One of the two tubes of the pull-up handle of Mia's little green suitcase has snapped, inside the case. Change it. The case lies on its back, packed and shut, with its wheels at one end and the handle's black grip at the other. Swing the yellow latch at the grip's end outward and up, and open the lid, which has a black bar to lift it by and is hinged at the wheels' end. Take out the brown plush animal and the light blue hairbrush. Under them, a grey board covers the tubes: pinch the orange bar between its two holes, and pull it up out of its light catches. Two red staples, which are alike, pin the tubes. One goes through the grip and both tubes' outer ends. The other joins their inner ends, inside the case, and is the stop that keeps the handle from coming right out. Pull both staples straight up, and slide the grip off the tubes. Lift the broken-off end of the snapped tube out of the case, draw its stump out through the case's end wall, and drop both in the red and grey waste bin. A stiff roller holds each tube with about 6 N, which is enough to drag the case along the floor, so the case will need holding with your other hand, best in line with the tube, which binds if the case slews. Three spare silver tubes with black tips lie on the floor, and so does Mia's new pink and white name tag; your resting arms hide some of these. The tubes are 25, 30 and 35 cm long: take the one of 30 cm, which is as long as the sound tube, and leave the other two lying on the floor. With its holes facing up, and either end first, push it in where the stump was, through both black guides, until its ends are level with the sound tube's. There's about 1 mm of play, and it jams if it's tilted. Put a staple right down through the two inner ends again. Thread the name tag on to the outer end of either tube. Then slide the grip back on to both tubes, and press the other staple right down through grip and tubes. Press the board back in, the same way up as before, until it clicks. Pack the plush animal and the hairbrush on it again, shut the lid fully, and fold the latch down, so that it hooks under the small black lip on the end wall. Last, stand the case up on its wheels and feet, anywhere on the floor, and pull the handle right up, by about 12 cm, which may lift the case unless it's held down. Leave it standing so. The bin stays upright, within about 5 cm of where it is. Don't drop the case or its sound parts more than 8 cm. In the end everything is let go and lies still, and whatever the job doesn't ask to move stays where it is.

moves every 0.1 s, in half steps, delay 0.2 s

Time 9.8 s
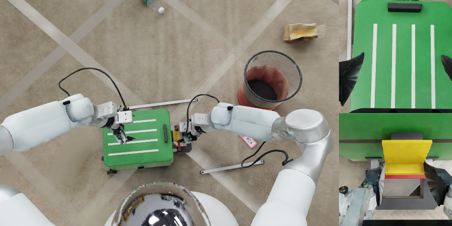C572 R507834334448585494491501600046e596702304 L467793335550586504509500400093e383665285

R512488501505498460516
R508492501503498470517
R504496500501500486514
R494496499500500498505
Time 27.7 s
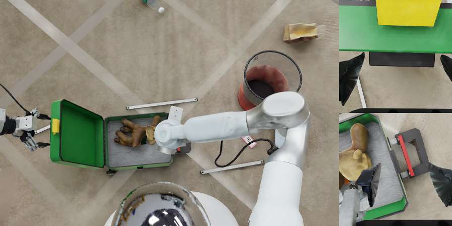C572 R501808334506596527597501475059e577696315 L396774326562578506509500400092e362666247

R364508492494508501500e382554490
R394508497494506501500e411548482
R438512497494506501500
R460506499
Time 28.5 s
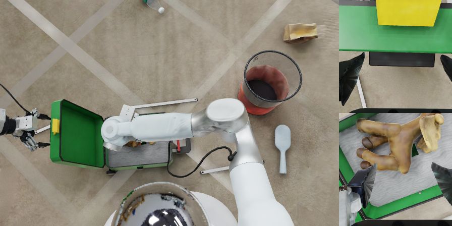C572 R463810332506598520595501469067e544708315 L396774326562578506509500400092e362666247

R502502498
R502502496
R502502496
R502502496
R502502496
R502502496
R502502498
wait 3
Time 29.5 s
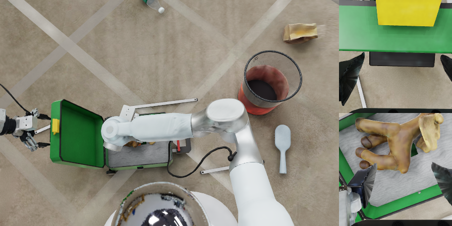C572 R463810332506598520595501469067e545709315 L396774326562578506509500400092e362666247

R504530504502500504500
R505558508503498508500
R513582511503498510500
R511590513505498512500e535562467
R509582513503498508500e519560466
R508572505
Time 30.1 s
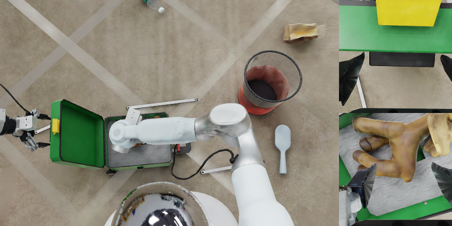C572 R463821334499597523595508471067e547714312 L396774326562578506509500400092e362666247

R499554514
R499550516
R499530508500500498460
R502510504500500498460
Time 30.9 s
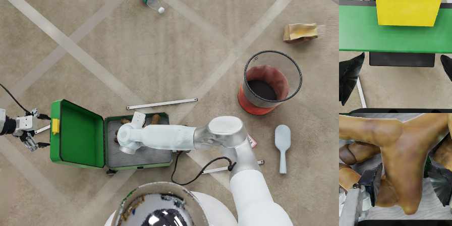C572 R464837336497597523595510471054e547724306 L396774326562578506509500400092e362666247

R500472502
R500446502
R493410505
R492394503
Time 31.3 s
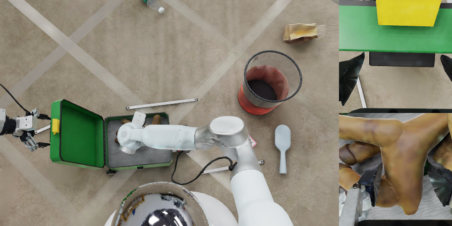C572 R465835336497598522595509471054e548723306 L396774326562578506509500400092e362666247

R490404503
R492422503
R496458502
R496482504
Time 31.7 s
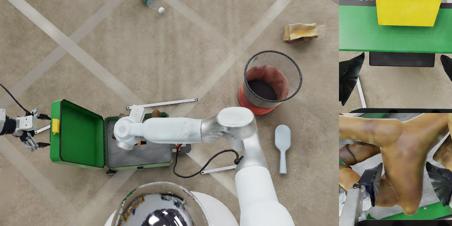C572 R465817336497597522595509471054e552717311 L396774326562578506509500400092e362666247

hold
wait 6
R523500494
R545500486
R589498472500498500490
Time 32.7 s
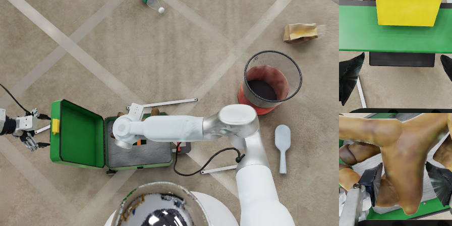C572 R465814336496597523595510471054e555714312 L396774326562578506509500400092e362666247

R616496458
R643496448500496500490
R650492441500494502490e645454473
R656492439500494502490e646446459
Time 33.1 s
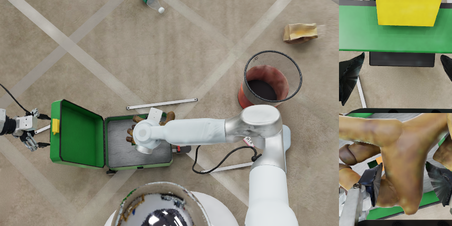C572 R484813331497597523595510471054e572712310 L396774326562578506509500400092e362666247

R656492441
R656494441498494500490
R657496446
R660498458500496500490
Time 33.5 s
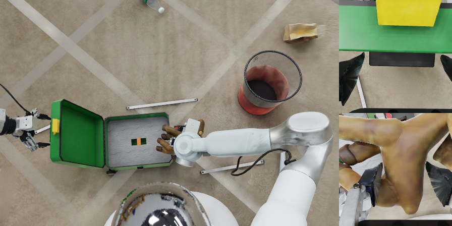C572 R516812321496597523596511474054e601702300 L396774326562578506509500400092e362666247

R664500462
R667504472498498500490
R668506483
R673510497500498498490
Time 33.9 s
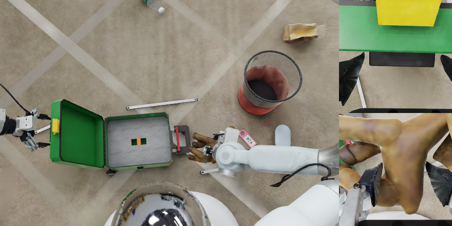C572 R548812313494597523597511477053e625689278 L396774326562578506509500400092e362666247

R676512503
R678514508500498498490
R680514510
R682514510500500498490
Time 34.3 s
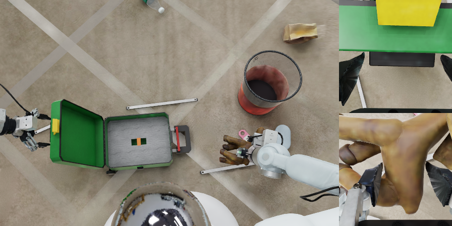C572 R580814312493597523597511481053e636677255 L396774326562578506509500400092e362666247

R682514508
R684514508500500496490
R684514506
R684516504498500496490
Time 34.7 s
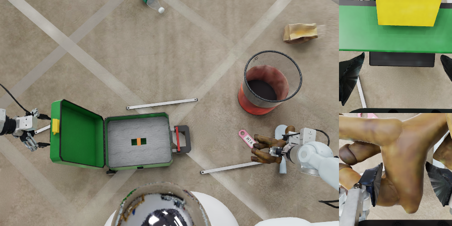C572 R613816314492597523598512483053e639672243 L396774326562578506509500400092e362666247

R689516502498498496490
R687524502
R687530502498498496490
R645570499497498494490
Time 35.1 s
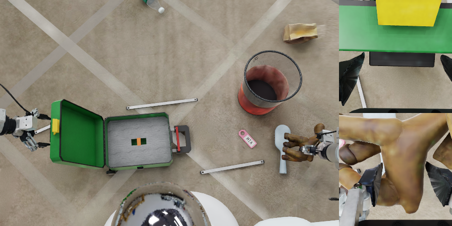C572 R646819316491597523598513486053e638674246 L396774326562578506509500400092e362666247

R605606497497500494490
R547616490
R531604487497498494490
R521572488
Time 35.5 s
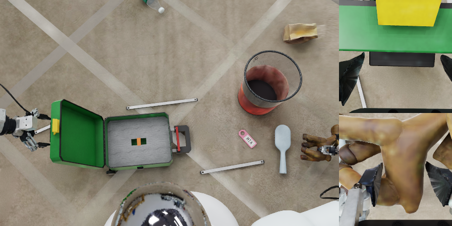C572 R668834318491597523598513486053e633688263 L396774326562578506509500400092e362666247

R511550493
R512520499
R508506497
R504500498500502500514
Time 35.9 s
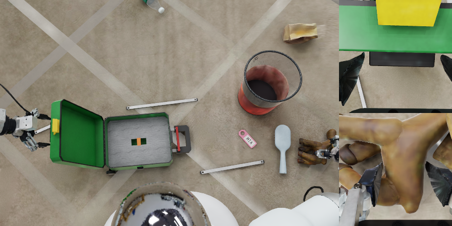C572 R671848317492597522599511487053e625704269 L396774326562578506509500400092e362666247

R502500498500502500510
R502500498500500500508
hold
hold
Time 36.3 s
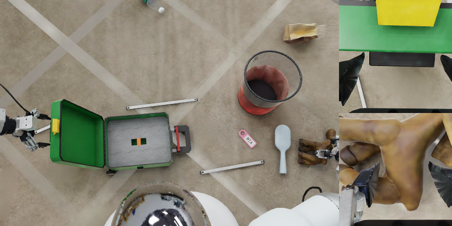C572 R671848317493597522599510486061e625706269 L396774326562578506509500400092e362666247

R500502496
R498502496
hold
hold
hold
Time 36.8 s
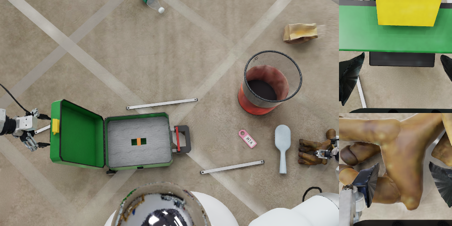C572 R671848317493597522599510486062e625705269 L396774326562578506509500400092e362666247

hold
R502470500 L478472502
R502442500 L457444504
R500420504 L454438548502480502500
R490422501 L467448583502460502500
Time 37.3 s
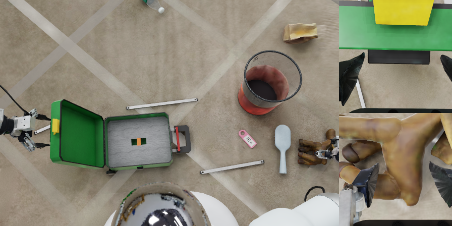C572 R672845316494597522599510487062e627701268 L394771325562578504508499400092e362666246

R473410506 L481458607502450500500
R465398507 L486464615502448500500
R410424520500498502491 L494472614500448500500
R359458532500494502491 L498474612502448500500
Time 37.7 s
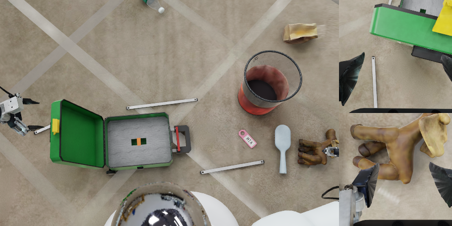C572 R672827316495598521599508487062e634683260 L387761342558579522537499407092e362664246

R318480540500488504485 L516484598502448500500
R328484535498488502490 L533492587500448500500
R333486530496490502486 L574516577494460501500
R335484530498490502490 L606536576490468505500
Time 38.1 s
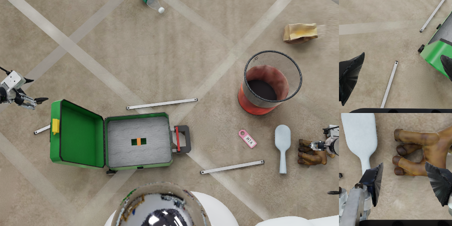C572 R649819320496598519599506490050e638674250 L386757364544579544571500429092e363663250

R335486530498490502486 L632558550487476507500
R337486528496490502490 L640568524489478507500
R339486526496490500486 L639580494488478505500
R341484526496488500490 L641582476488478505500e542506576
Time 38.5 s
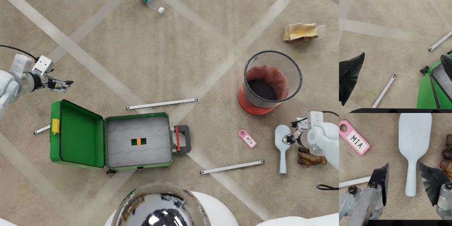C572 R619816326497598517600504494035e637675253 L405765379528583549586500449092e368663262

R341486526496488500491 L625584453484476505481e546502574
R343484528496490498495 L614584436480476504481
R343484528496490498500 L596584418478476504467
R345484529498490500500e442510607 L592580410478476502477
